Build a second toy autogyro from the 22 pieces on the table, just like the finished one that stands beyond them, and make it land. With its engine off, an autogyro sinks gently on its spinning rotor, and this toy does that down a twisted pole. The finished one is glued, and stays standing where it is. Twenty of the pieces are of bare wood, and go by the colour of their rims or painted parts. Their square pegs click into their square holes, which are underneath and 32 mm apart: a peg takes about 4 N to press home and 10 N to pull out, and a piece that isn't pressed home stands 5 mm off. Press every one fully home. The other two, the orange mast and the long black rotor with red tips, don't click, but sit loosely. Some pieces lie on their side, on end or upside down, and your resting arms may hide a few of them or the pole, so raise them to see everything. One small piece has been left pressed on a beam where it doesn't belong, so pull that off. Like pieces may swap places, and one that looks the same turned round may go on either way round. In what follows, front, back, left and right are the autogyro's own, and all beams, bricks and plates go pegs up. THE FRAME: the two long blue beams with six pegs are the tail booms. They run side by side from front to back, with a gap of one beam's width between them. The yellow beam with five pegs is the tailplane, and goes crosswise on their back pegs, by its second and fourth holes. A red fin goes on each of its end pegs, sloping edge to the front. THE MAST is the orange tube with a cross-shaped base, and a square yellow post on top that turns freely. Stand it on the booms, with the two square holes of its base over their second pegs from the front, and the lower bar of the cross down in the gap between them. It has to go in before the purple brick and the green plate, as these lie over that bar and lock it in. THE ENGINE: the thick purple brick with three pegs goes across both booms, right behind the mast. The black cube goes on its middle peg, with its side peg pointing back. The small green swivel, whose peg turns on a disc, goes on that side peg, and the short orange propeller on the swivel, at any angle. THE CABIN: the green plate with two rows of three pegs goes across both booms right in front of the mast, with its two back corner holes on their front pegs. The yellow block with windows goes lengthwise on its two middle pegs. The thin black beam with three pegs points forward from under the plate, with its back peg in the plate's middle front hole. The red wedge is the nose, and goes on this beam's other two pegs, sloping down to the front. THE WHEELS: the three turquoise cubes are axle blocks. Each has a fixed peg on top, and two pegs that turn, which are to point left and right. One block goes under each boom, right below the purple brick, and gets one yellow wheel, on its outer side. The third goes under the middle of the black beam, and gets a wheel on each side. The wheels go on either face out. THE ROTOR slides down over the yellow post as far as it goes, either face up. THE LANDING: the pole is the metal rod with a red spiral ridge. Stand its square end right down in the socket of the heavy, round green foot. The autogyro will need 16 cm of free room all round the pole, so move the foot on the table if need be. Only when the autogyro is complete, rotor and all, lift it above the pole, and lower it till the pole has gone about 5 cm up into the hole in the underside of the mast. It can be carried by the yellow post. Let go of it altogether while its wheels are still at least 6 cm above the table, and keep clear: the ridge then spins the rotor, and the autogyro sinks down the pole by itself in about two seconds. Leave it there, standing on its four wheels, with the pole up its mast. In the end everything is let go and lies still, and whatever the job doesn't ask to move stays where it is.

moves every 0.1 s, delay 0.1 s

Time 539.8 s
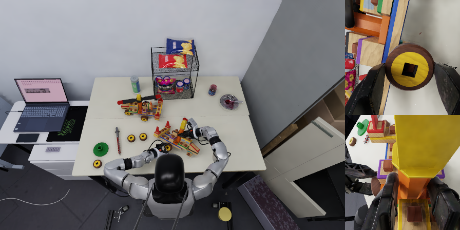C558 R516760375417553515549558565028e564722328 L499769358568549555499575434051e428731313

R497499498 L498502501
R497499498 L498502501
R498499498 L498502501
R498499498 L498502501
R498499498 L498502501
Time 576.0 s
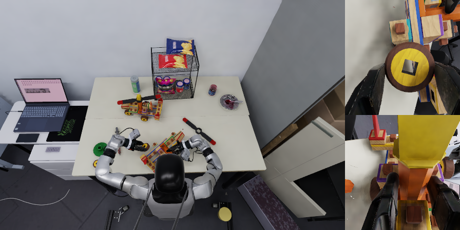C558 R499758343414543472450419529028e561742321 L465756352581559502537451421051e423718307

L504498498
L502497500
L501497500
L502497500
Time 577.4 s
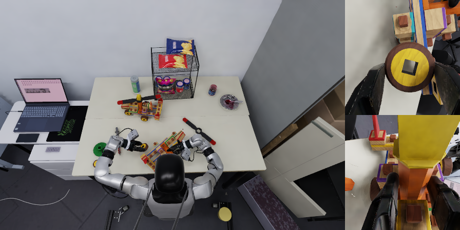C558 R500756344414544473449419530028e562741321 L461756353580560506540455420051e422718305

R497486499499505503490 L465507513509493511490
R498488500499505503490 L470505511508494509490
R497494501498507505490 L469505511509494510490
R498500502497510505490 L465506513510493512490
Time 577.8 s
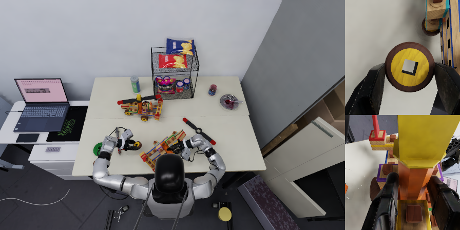C558 R499752343412541476453418533028e565740320 L452758356572567518550467420051e421716303

R499502502497508504490 L471505510507494511490
R499510502499505503490 L470505511508494511490
R498518502500504503490 L464506512509494513490
R499517501500503502490 L471505509507495511490
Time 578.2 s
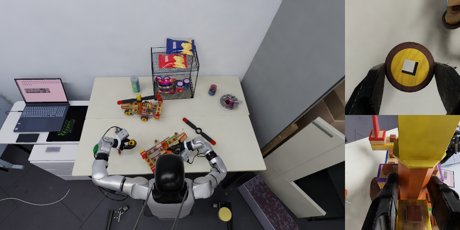C558 R499754344409537483459418541028e566743316 L442760360563572529558481421051e421716301

R499509500 L469504510507494512490
L465505511508493513490
R498499499 L483496507502496506490
R498499499 L508485501495500498490
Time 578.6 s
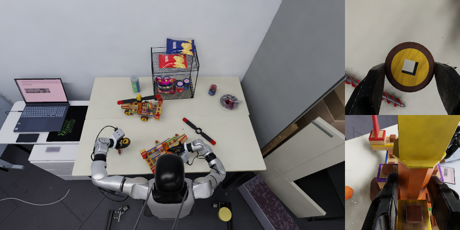C558 R499758344408537485461418542028e565745315 L433761363552576539565495424051e421716301

R498499499 L522481497491501493490
L529483495489501491490
L533483495487501490490
L532484496488501490490
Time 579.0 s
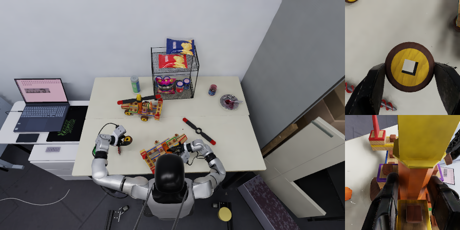C558 R499758344408536485461418541028e565745315 L439754363557575532564484424051e422714303

L532487495487500492490
L534489494485499492490
L533489494486500493490
L533495492485500494490
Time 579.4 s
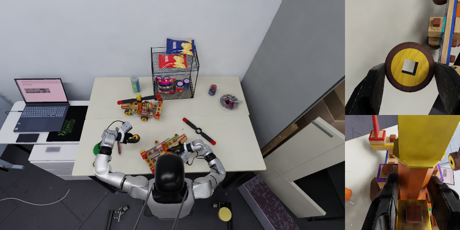C558 R499758344408536485461418541028e565745315 L452748363566572522560466427051e424714308

L533499491485500496490
L533500492485501497490
L520500494490501499490
L514504494492501500490
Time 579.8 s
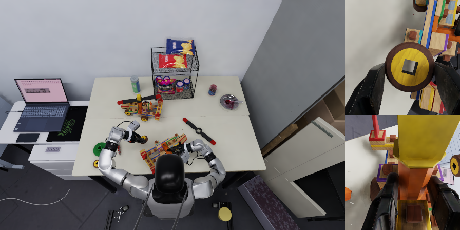C558 R499758344408536485461418541028e565745315 L463747361571570509556451433051e427714314

L512508494493500501490
L515508495494501501490
L513506496495502501490
L510504496496502501490
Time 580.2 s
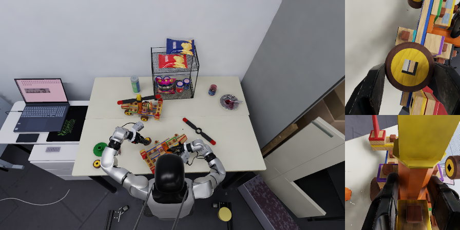C558 R499758344408536485461418541028e565745315 L468750359571570503556446437051e428715317

L508503497497501501490
L507504497497501501490
L509503497497501501490
L509503497497501501490
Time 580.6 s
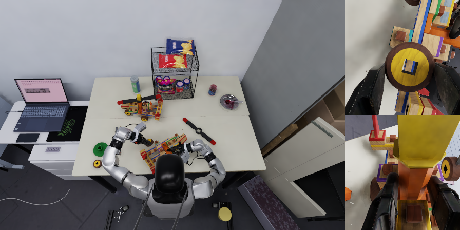C558 R499758344408536485461418541028e565745315 L471751358571571499556443439051e429716318

L507502498
L504500499
hold
hold
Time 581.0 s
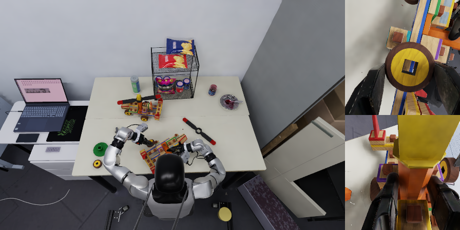C558 R499758344408536485461418541028e565745315 L472752357571571497556442440051e431717320

hold
L506502507
L509504512
L507506516501501501490
L501505512
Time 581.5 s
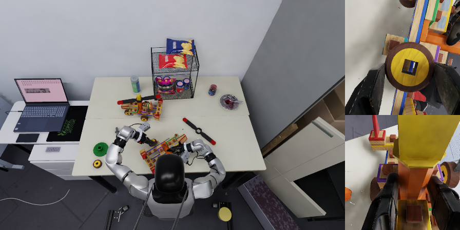C558 R499758344408536485461418541028e565745315 L476753359571570495554441439051e432717322

L501504510
L502503509
L503503510
L500502507
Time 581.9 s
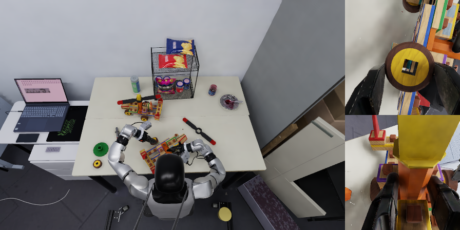C558 R499758344408536485461418541028e565745315 L477754362571570495554442439051e435718324

L500502506
L501502506
L502502506
L501503504
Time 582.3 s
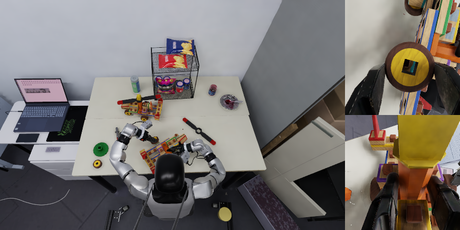C558 R499758344408536485461418541028e565745315 L478755363571570495554442439051e436718326

L500502503
L500502502
L500502502
L500501501
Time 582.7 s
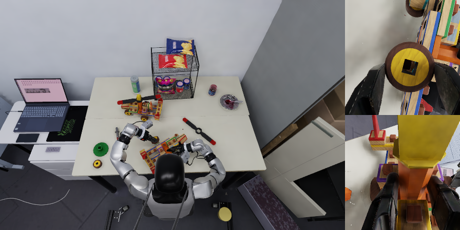C558 R499758344408536485461418541028e565745315 L478755364571571496554442439051e437718326

L499501501
hold
L499501501
hold
L500502501
L500502500
L500503500
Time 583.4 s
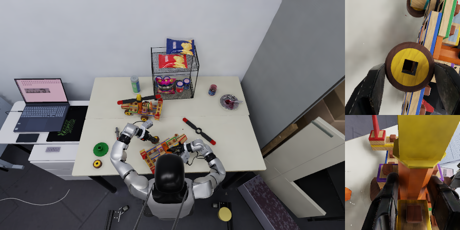C558 R499758344408536485461418541028e565745315 L478756364570571496554443439051e437719326

L500503499
L500502500
L501502499
hold
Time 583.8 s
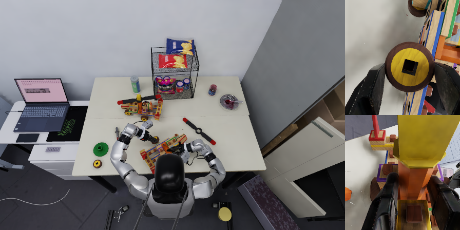C558 R499758344408536485461418541028e565745315 L478756364570571496555443439051e437719326

L501502500
L502500499
L503500498
L502500497
L502499497
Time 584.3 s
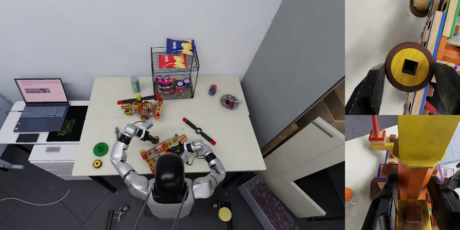C558 R499758344408536485461418541028e565745315 L478757365570572497555444439051e437719326

L501500497
L499501497
L498502498
L499502498
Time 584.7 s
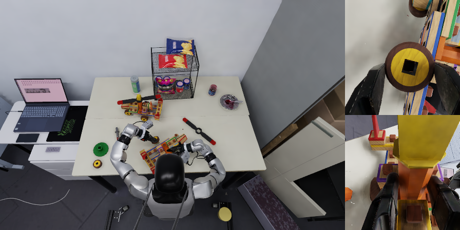C558 R499758344408536485461418541028e565745315 L478757364570571497555444438051e437719326

L499502500
L499502501
L500502500
L501501499
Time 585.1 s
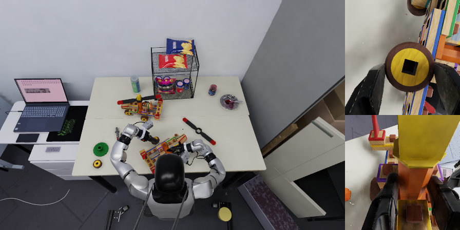C558 R499758344408536485461417541028e565745315 L479757364570571496554442439051e437720326

hold
hold
hold
hold
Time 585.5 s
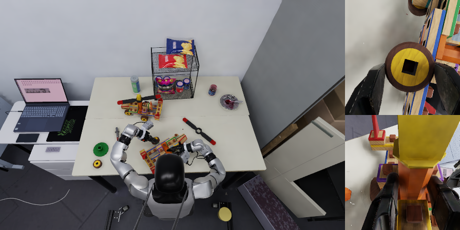C558 R499758344408536485461418541028e565745315 L479757364570571496555443439051e437720326

L501504498
L502507496498500499490
L502508495
L502509495
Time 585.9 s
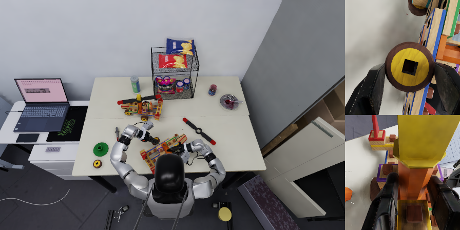C558 R499758344408536485461418541028e565745315 L479758363571571496554442439051e437721326

L503510494497501500490
L503510494497501500490
L503512493496501501490
L503511493496501501490
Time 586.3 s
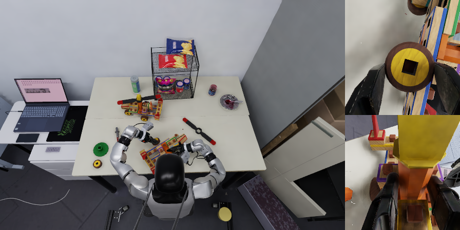C558 R499758344408536485461418541028e565745315 L480759363572570496554441439051e436721325

L503511493496501501490
L503510493496501501490
L502510493496501501490
L502511492496502501490
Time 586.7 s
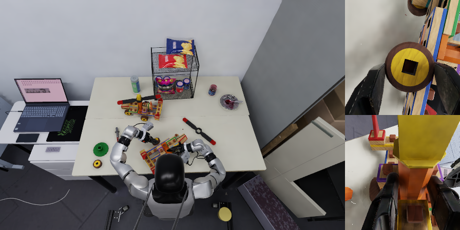C558 R499758344408536485461418541028e565745315 L480759363572569497554441439051e436722325

L503510493496502501490
L502511493496501502490
L502511493496501502490
L502511493496501502490
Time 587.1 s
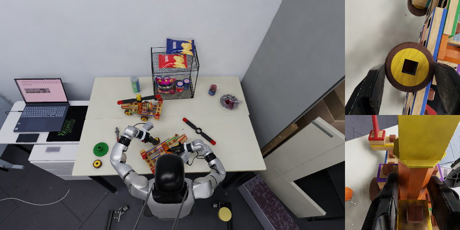C558 R499758344408536485461418541028e565745315 L480759363572569497553441439051e436722325

L502510493496502501490
L502510493496502501490
L502511493496501502490
L501510493496501502490
L501511493496501502490
R500491500 L501505496498501502490
R500481500 L500500499500501502490
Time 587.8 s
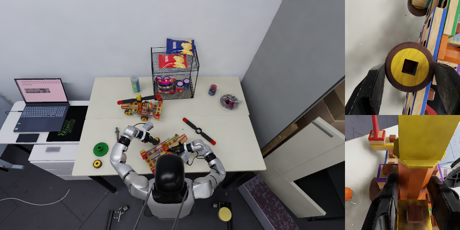C558 R499758344408536485461418541028e566745315 L480759363572569497553441439051e436722325

R505472500504503502490 L500498499
R509465501508506505490 L498497501501500502490
R513465503512509507490 L497501501500499503515
R514468504515510509490 L493507501500498505515
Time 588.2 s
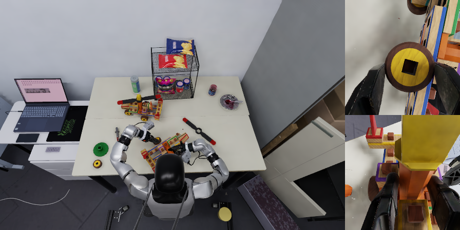C558 R501753343408539490461418541029e569742313 L482756363575566495549440437052e437720326

R515471504517510509490 L484502505499497506512
R515475503517510508490 L479492507500498506500
R514476503516509508490 L468489508503497505500
R513483504514509506490 L462490506505496503500
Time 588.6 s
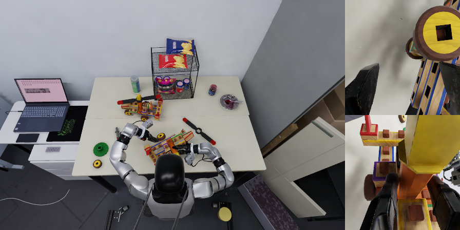C558 R506744344405529507474408531029e574741306 L477753364572570497553443438066e436718325

R515496504510509500490 L463487506508497500500
R515501503508509498490 L463494505511498502500
R514499503509508500490 L461501503513499503500
R514499503509508500490 L459506501514499504500
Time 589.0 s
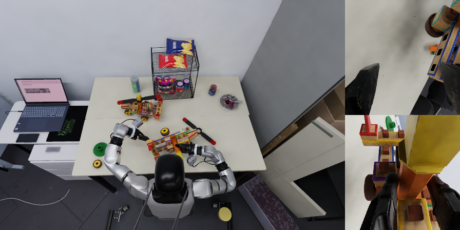C558 R510740346404521520483404521029e576742300 L463751366570571507558449436066e431715320

R510502503505506498490 L476502501511501503500
R511502502505506499490 L476504501512502505500
R512502502506508500490 L471508500514501507500
R514503503507509500490 L466511500514500508500
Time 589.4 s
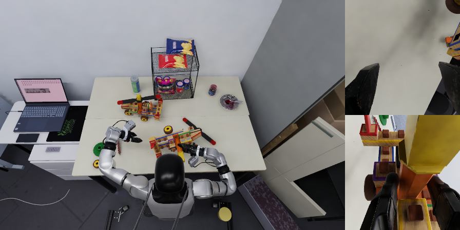C558 R513738346405515528488402513029e576744296 L452753365567573517560461430066e426716313

R514502503508509499490 L468510501515501509500
R515500503509509500490 L467510501516501510500
R514502503507508500490 L469509500514500510500
R514503503507509500490 L470508501514500510500
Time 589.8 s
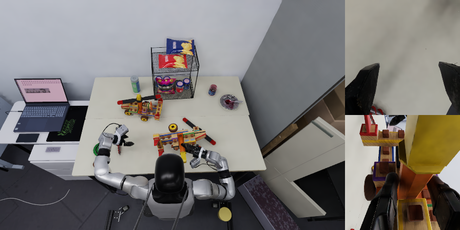C558 R517736347408508538493400503029e575747291 L440759364557577529564479426066e423716306

R515503503508510500490 L467508502515499511500
R514504503506509499490 L471506501513498510500
R514503503507509500490 L498499498509506503480
R515503503508510501490 L523495493504514498480
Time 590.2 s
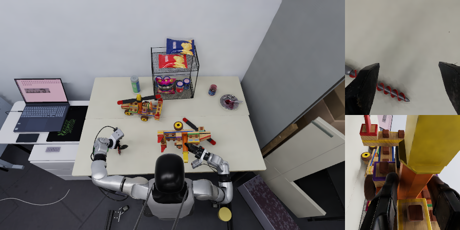C558 R521735347412499547497400493029e572750287 L431763363549578539565497424062e421716301

R512504503505508500490 L523496493501513497488
R514505504505509499490 L524498490500514497500
R516505503506510500490 L528500489501516497500
R513506503504509500490 L524501491501513498500
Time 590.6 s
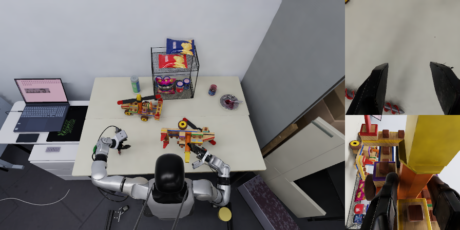C558 R525733348416490554500402481029e568754284 L439761361558575533552497415046e421716300

R514505504505509500490 L526503490500514497500
R515504503506509501490 L530504488499517496500
R513504503504508501490 L523503490500514497500
R514505504504509500490 L524502490500514498500
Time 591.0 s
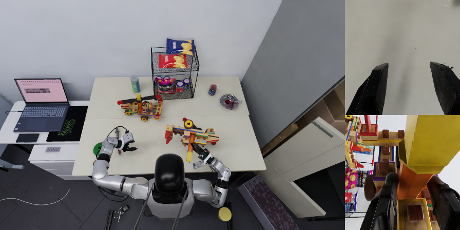C558 R530732348423479560502405470029e563757283 L450762357567572521536495407046e421717302

R514504504505510501490 L529503489500517497500
R512504504504508501490 L523503491500513498500
R507506504500505499490 L524504490501514498500
R502507503497502498490e505497495 L529504488501517497500
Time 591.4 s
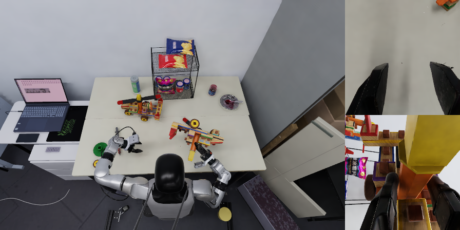C558 R534731349429472564502408462029e559759282 L459763354572569509519494402046e422720304

R501506502496501499490e506496494 L523503491500513497500
R500507503496501499490 L524504491500514497500
R499507502497501499490 L529505489500517497500
R500505502497501498490 L523504491501514498500
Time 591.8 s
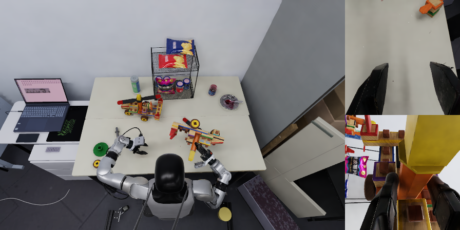C558 R534731349429472565502407462029e560759281 L469765351576565496501493400046e424723307

R500503501 L522505490501514498500
L528506488500516497500
L523505491500513497500
L522506491501514498500
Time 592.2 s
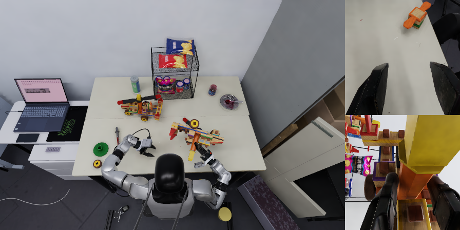C558 R534733349429475566500407464029e560759281 L480766347577561482482494402046e427728312

L527507490501516497500
L523506492501513497500
L522507492500513498500
L527508490500516497500
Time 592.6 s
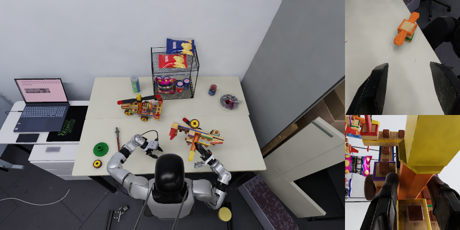C558 R534732349429475566500407464029e560759281 L488768344575558470466495406046e432732317

L523507492501514498500
L519509493501512498500
L520508492501513498500
L523508491501514497500
